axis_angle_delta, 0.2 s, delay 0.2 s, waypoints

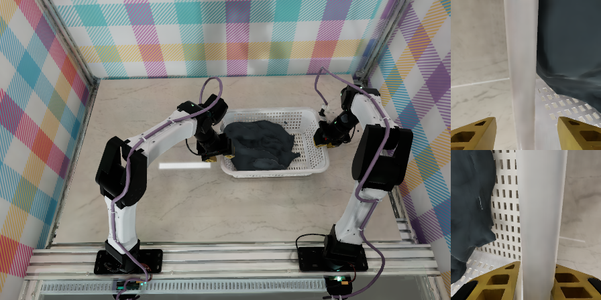R 358 -313 88, -3 34 -94, 3 -94 -34, 12. L 307 21 109, -4 -33 -94, 3 -94 33, 46. Camera -172 -2 965, 51 1 -86, -1 -100 -2

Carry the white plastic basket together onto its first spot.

right position: 0.1 0.0 0.0; rotation: -0.01 -0.29 -0.96 0.7; gripper: 0.0
left position: 0.8 -1.1 -3.3; rotation: -0.19 -0.89 0.41 2.3; gripper: 4.6
